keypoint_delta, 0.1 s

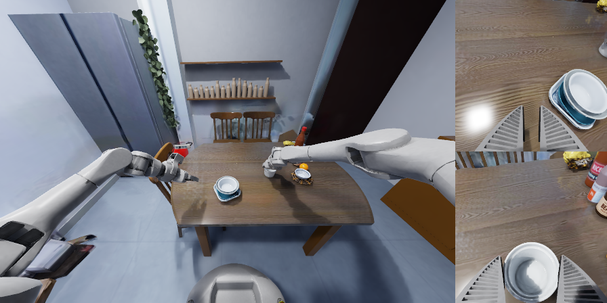R 305 623 712, 17 76 63, 97 -1 -25, 89. L -200 549 528, 38 78 50, 91 -22 -35, 24. Base. Camera 689, -1 56 83, 100 2 0

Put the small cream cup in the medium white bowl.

R500501500540499489460500509 L500500500504499499496501502
